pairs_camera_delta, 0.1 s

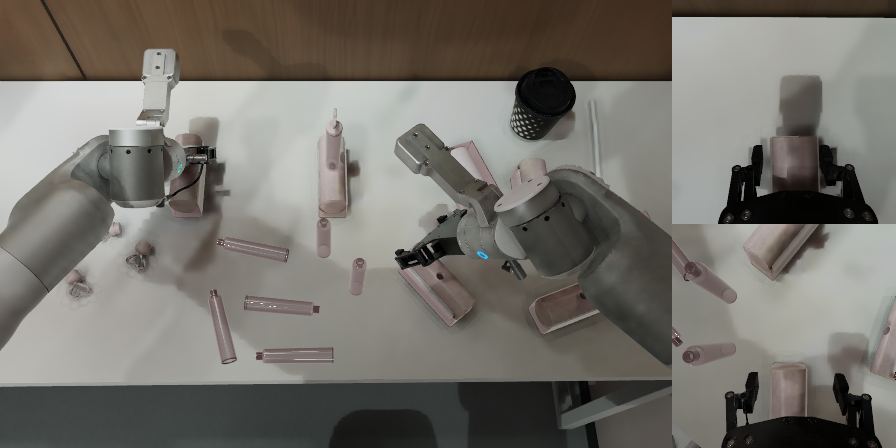R 119 20 845, -31 6 95, 77 -58 29, 70. L -227 -108 958, -3 -17 99, 100 -1 3, 53. Camera 872, 2 -42 -91

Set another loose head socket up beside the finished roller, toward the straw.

R: grip=+1 | L: position x=+1 y=-3 z=-3 rotation rx=+0.4 ry=+0.2 rz=-0.1 grip=+8
